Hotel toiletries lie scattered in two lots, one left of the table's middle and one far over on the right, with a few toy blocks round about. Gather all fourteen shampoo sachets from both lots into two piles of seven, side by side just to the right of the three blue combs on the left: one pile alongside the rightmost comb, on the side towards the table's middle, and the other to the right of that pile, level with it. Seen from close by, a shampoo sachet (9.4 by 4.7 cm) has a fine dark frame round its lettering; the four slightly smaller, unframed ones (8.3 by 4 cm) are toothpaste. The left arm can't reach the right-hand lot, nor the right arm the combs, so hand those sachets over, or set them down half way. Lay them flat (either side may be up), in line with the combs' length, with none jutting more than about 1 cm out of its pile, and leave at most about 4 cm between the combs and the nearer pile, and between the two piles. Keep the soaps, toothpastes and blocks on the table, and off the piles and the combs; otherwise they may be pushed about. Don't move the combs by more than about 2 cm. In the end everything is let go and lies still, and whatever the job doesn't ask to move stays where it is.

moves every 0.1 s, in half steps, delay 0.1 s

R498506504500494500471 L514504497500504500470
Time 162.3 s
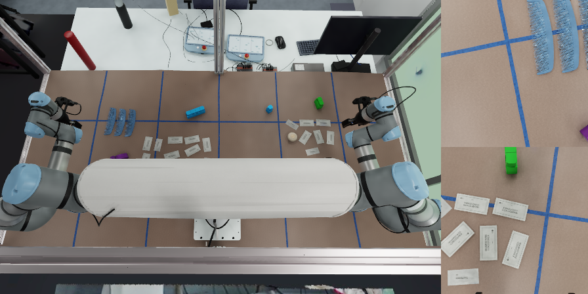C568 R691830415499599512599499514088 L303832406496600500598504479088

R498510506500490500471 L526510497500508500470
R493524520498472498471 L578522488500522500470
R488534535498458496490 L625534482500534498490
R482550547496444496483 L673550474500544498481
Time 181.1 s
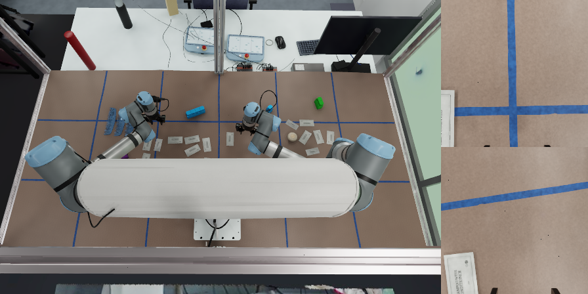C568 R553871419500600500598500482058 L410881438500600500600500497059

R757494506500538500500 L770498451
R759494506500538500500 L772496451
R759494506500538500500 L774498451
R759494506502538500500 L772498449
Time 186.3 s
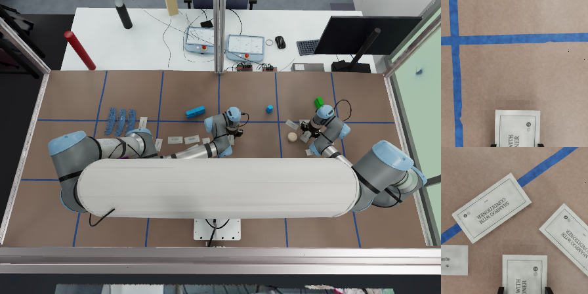C568 R648880422500600500580500441045 L525881416500600499600500496046

L496496506
L496498506
L498500504
hold
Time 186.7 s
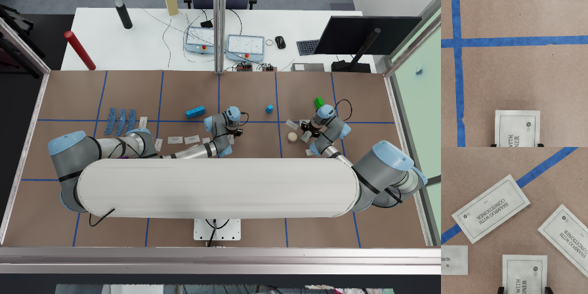C568 R648880422500600500580500441045 L524880417500600499600500496046

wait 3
R488502499500498500490 L486500501
R474500499500496500490 L472500503
R426500498500488500490 L415500514
R380498498500480500490 L361498525
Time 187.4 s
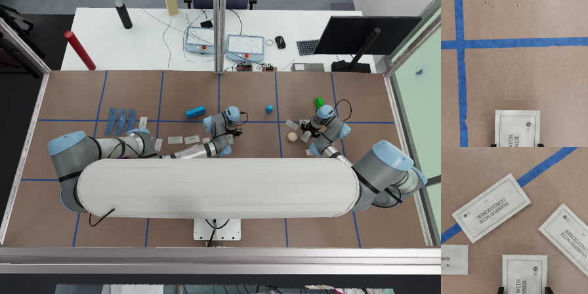C568 R647880422500600500581500441045 L523881418500600500600500496046

R334498496500474500490 L309498533
R303498493500470500490 L272496541
R283498492500468500490 L252496544
R275498493500466500490 L240496545
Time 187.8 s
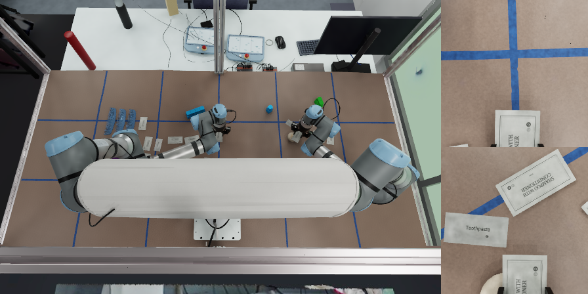C568 R630880421500600500586500449045 L503881422500600500600500496046

R269498491500466500490 L234496545
R267498491500466500490 L234496545
R267496491500466502490 L234494545
R267496491500466502490 L232494547
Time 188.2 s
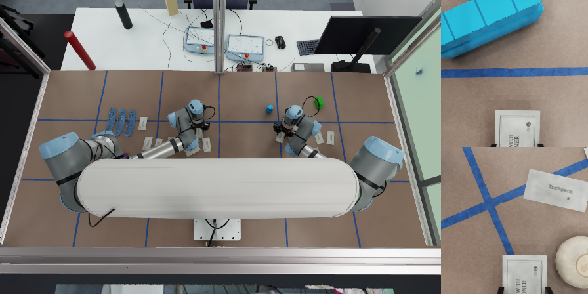C568 R603880421500600500592500461045 L471881427499600500600501496046

R267496491500466502490 L232494547
R269498491500466500490 L232496547
R269498491500466500490 L234496547
R269498491500466500490 L234496545
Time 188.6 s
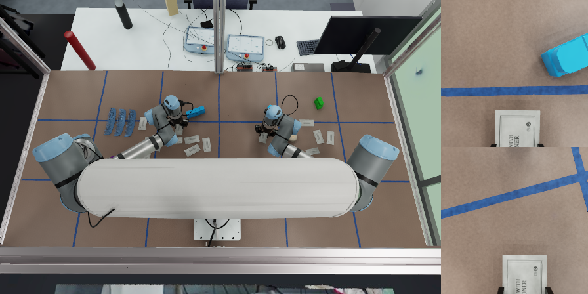C568 R576880420500600500597500474045 L439881434499600500600501496046

R269500491500466500490 L234498545
R269500491500468500490 L236498545
R289508490500472500490 L256506542
R307516491500476500490 L280512537
